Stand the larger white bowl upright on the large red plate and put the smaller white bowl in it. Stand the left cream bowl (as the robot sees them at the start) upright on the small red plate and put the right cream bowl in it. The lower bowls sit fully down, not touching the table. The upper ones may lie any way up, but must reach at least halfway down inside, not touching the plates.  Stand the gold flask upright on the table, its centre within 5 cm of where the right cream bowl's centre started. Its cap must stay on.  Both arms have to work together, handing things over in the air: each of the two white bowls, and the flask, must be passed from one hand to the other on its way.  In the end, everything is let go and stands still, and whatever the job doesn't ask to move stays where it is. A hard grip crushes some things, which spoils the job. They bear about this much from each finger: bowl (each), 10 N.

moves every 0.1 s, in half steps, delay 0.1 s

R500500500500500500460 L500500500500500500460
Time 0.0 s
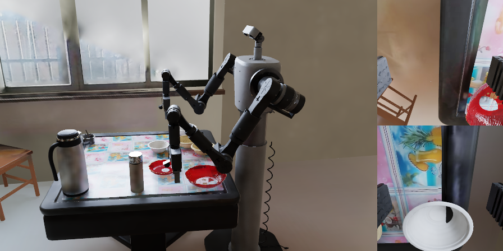C520 R459685801500600501490499599080e517673818 L484686585503600499488501599080e539675601

R498500496500498500460 L498500498500500500460
R498500496500498500465 L498500498500500500465
R500500498500498500484 L498500498498500502483
R500500498500498502493 L498502500498500502492
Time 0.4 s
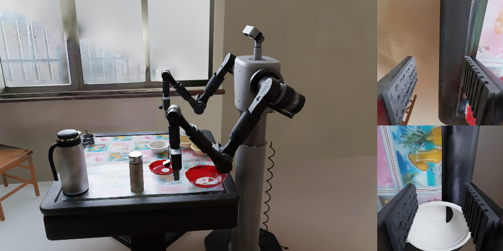C520 R459685801500600501490499599033e517673818 L484686585503600500488501599033e539675601

L500502500
hold
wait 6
R506506505496498496500e502502502
R522524518487490489500e515510514
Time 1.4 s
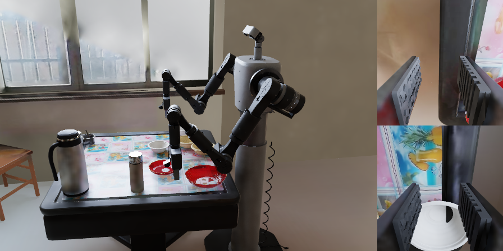C520 R459686801500600500488500599032e518674819 L484686585503600499488501599030e539675601

R542542539476482481500e533522530
R560552557466478478500e548530541
R569550566460476482500e557532548
R573542572459476488500e561530551
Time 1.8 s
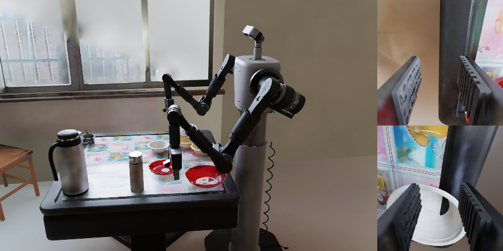C520 R470694810516596477471526592031e525678825 L484686585503600499488501599030e539675601

R567530570462480494500e557524548
R554518558468486499500e548518539
R532510538482494500500e529510525
R514506518494500499500e515504512
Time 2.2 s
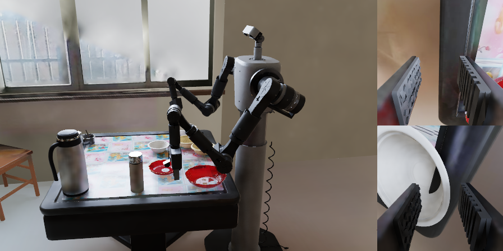C520 R481698821521589459462546580031e534682833 L484686585503600499488501599030e539675601

R504502504
hold
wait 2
R505520492e513510491
R514556477e537526474
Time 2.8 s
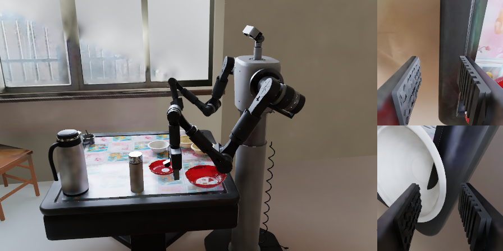C520 R482700822521588458461547580031e536683833 L484686585503600499488501599030e539675601

R521562474e541528470
R516534482e524516482
R507508495
hold
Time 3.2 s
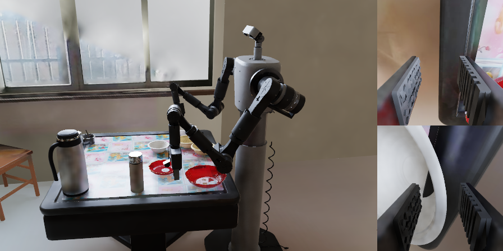C520 R484708818521588458462547580031e541686830 L484686585503600499488501599030e539675601

hold
hold
R500500498500500500478
R500500500500500502478
R500500500500500500492
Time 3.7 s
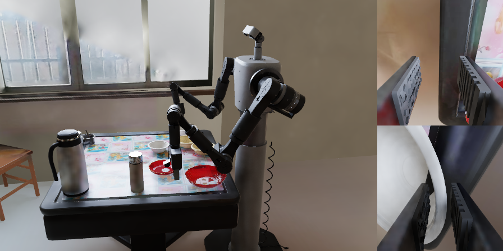C520 R485708818521588458462547580011e541686830 L484686585503600499488501599030e539675601

hold
hold
hold
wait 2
R502500500500504500514
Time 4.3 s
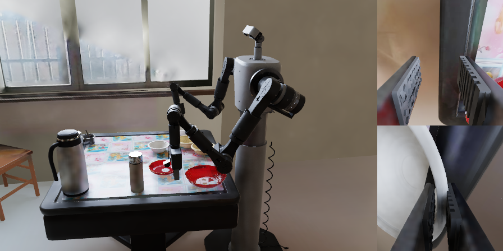C520 R485708818521588458462547580009e541687830 L484686585503600499488501599030e539675601

R504500500500508500514
R506500503500510500505
R506502503500510500500
R506502501500508500500
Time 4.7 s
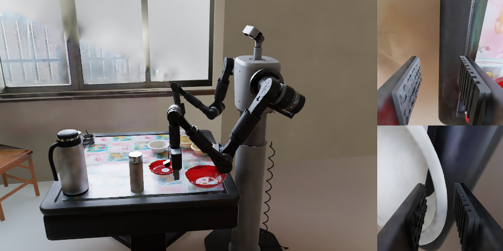C520 R485708819519588457466547582023e542687829 L484686585503600499488501599030e539675601

R506500501500508500500
Re511502509
R502500500500506500500e513502513
R506502505500508500500
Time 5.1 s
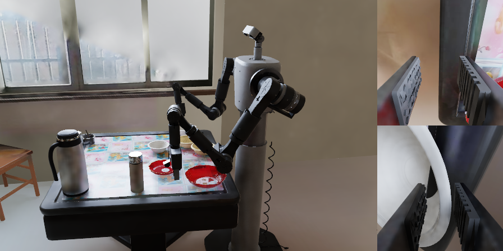C520 R486708818516588456471547583023e544688829 L484686585503600499488501599030e539675601

R506502503500508500500
R506500503500508500500
R504500500500508500500
R504500500500508500500
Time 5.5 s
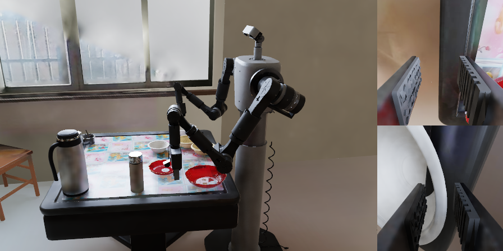C520 R487708819514588456475547585023e546689829 L484686585503600499488501599030e539675601

R506500501500508500500
R504502500500504500486e511502509
R502500500500502500486e508500515
R502500504
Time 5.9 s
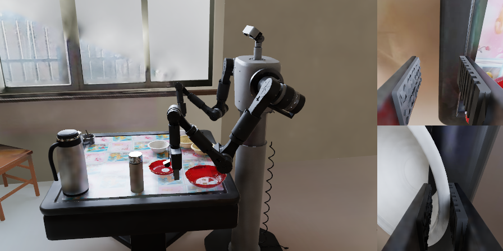C520 R487708819512588454478547585011e547689829 L484686585503600499488501599030e539675601

hold
hold
hold
R497482492e487496495
R490448479e460490482
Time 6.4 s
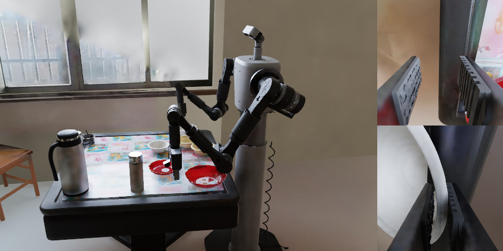C520 R487707819512588455479547586011e546689829 L484686585503600499488501599030e539675601

R486440476e452486479
R488466485e473492489
R494492495
hold
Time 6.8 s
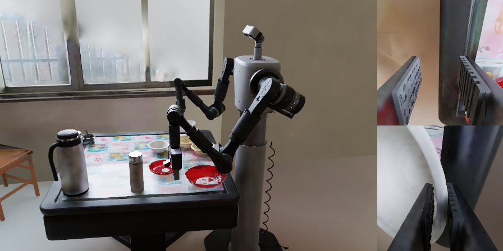C520 R486699816512588455478547586011e540687826 L484686585503600499488501599030e539675601

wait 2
R482500482496500500500e487496489
R437500431490502497500e455488455
R384492361486504497500e417470413
R351472297484500496500e388448377
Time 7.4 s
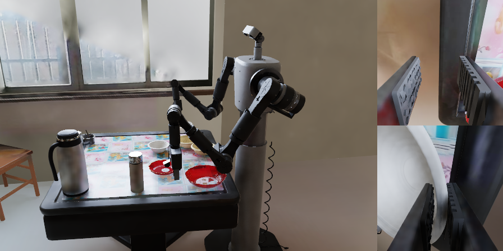C520 R473699802512586450482551584011e531683817 L484686585503600499488501599030e539675601

R348446252490494497500e378422360
R365424236500490502500e385400357
R399414258507486507500e405396371
R433420302511486509500e431404398
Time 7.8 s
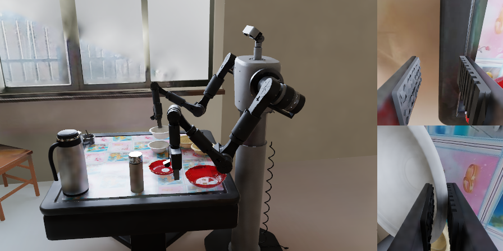C520 R445688752515586451479552583011e512669793 L484686585503600499488501599030e539675601

R465444376507490507500e458434437
R487474450502496504500e485472474
R497492490
hold
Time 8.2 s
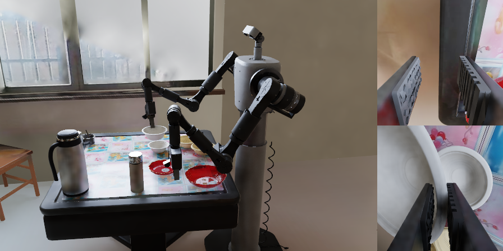C520 R441681736514588454474548583011e505659782 L484686585503600499488501599030e539675601

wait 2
L487498509502502500500e494496501
L454494535504508504500e482486502
L415488575507516511500e469476507
L387480617512524515500e455462509
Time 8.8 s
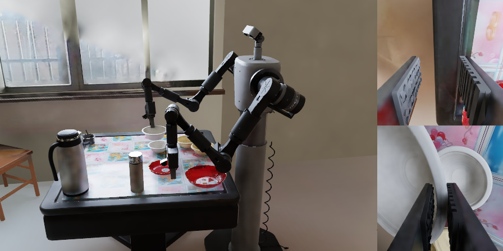C520 R441681736514588454474548583011e505659782 L474685592499600502493498600030e535671601

L377472654516528516500e444450512
L381466688521528514500e438440515
L396462716523528511500e434428519
L423462727526524505500e433420521
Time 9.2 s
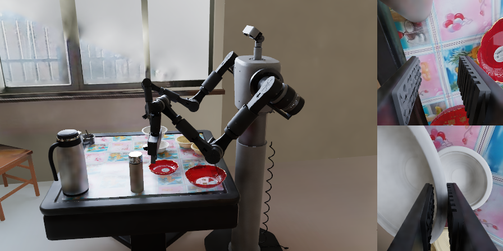C520 R441681736514588454474548583011e505659782 L449680632490598519514482597030e524660604

L452466724524518499500e437416523
L478472707523510492500e443414524
L495478678520502486500e449414523
L502484651516498484500e455416523
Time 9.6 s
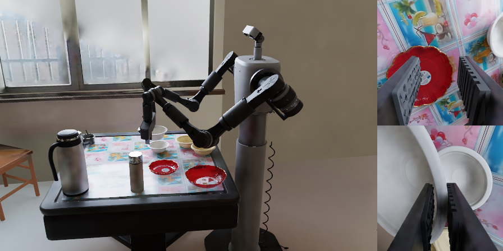C520 R441681736514588454474548583011e505659782 L443675677498592539520462591030e512644608

L504488615512492485500e465428522
L503490589509488487500e474440517
L500494560505490490500e482454514
L499496530502494496500e489472509
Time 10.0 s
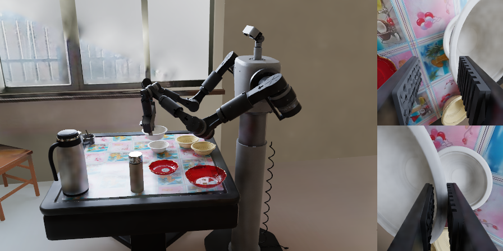C520 R441681736514588454474548583011e505659782 L444673698504588546509453588030e506632612

L499498510e496488504
hold
hold
hold
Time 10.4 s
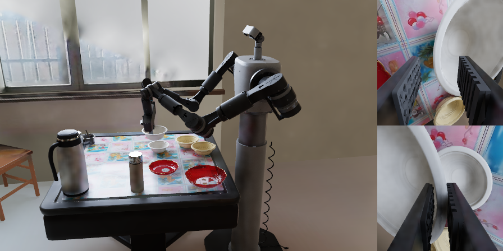C520 R441681736514588454474548583011e505659782 L444673700504588547508453588030e506630613

hold
L499518508e503504510
L502554522e510522523
L505560525502500498500e511526525
L508536515e508516515
L502510504
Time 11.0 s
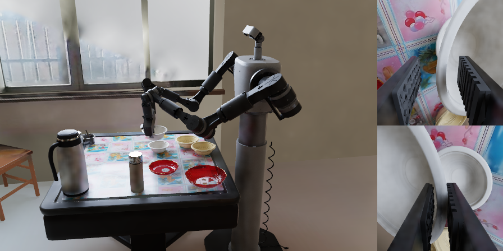C520 R441681736514588454474548583011e505659782 L444681703505588548507452587030e507633615

hold
hold
hold
hold
L500498502500500500479
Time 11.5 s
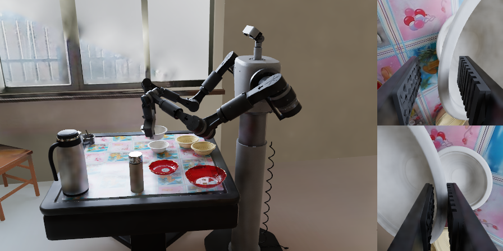C520 R441681736514588454474548583011e505659782 L444682703505588548507452587030e507633616

L502498504500500500479
L502498502500500500492
hold
hold
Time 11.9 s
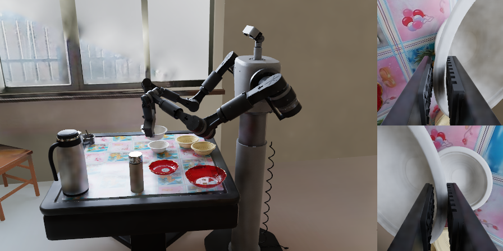C520 R441681736514588454474548584011e505659782 L444682703505588548507452587011e507633616

hold
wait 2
R500500500500500500519
R500500500500500500519
R497490506502500500507
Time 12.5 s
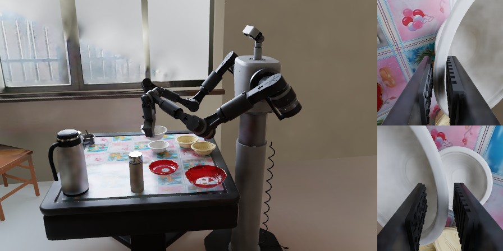C520 R441681736514588454474548584029e505659782 L444682703505588548507452587011e507633616

R497478512
R495472513
R495474513
R495474513
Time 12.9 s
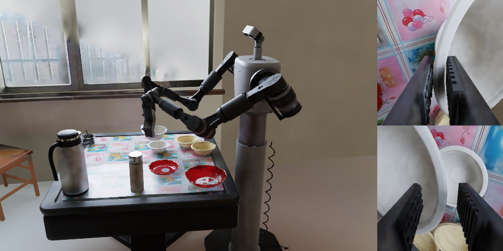C520 R440677738514588455474547584029e503657783 L444682703505588548507452587011e507633616

R495474513
R495482510
R495482510
R497478512
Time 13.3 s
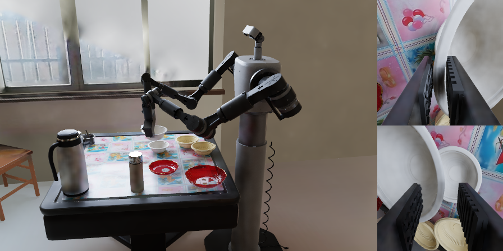C520 R440673740514588455474547584029e501655784 L444682703505588548507452587011e507633616

R495474513
R495474513
R495474513
R495474513
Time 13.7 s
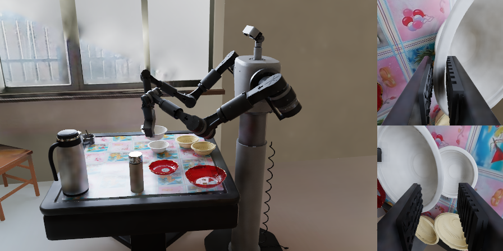C520 R439668743514588455474547584029e499652785 L444682703505588548507452587011e507633616

R495482508
R498494504
R500500500
hold
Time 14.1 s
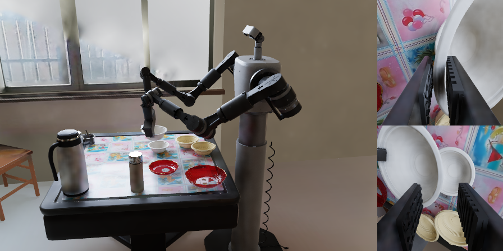C520 R438666744514588455474547584029e498651786 L444682703505588548507452587011e507634615

hold
L505502492500504500500e500502496
L519508474500510498500e506518481
L536518448502516496500e512538459
L555526421502524496500e523556438
L572530395502530496500e532568423
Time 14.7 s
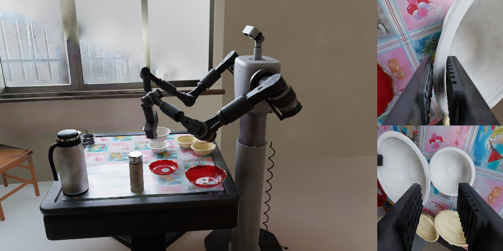C520 R438666744514588455474547584029e498651786 L452684694512587547518451585011e510640608

L584530376504534496500e544574412
L594530357504536498500e555576403
L605530344502540500500e567574399
L612526341500542502500e573566399
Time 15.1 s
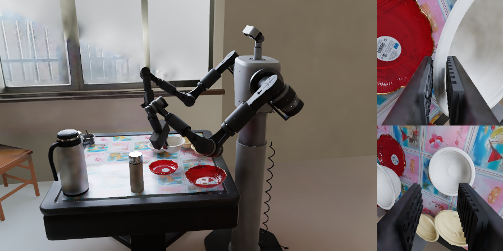C520 R438666744514588455474547584029e498651786 L472689666527586543542449575011e521654590

L616522341500540502500e577558402
L613516349498538504500e578548408
L601512368498534504500e573536421
L589508387496530502500e563526434
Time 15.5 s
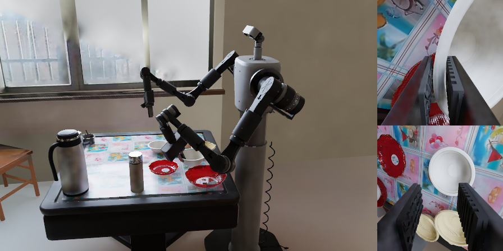C520 R438666744514588455474547584029e498651786 L496691635536587533564451559011e534664573

L568504415496522502500e547516453
L540502450498512502500e529510471
L514502481e511504489
L502500496
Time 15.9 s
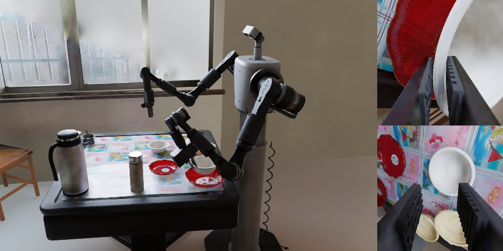C520 R438666744514588455474547584029e498651786 L505692623538588527571453553011e542667565

hold
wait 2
L502530500e514514503
L508586499502500498500e541536508
L514596500e547540509
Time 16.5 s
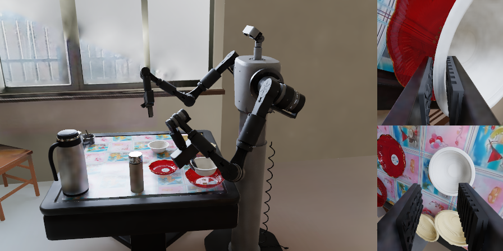C520 R438666744514588455474547584029e498651786 L505699622538588528572453551011e545669565

L514552500e528522505
L508512501
hold
hold
